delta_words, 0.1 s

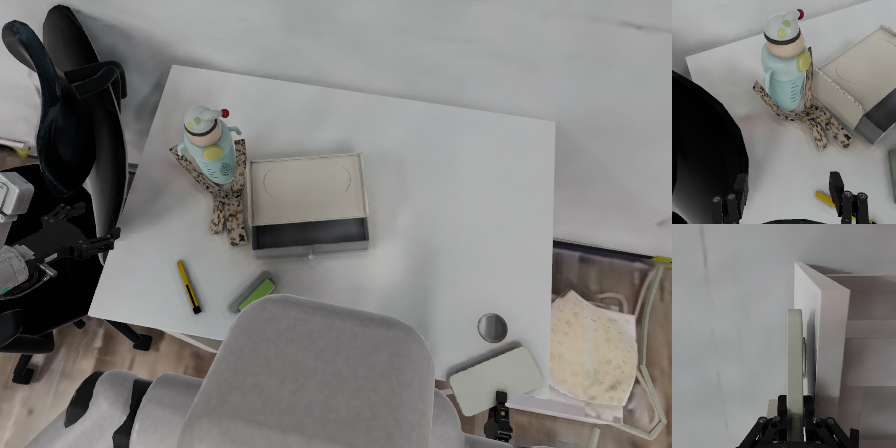R 300 984 15, 18 0 98, 0 100 0, 13. L -387 764 280, 44 60 66, 83 0 -56, 70. Camera 1001, 0 94 34, 100 0 0

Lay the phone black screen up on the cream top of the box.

R right 2 up 19 away 4 tipaway 0 close 13
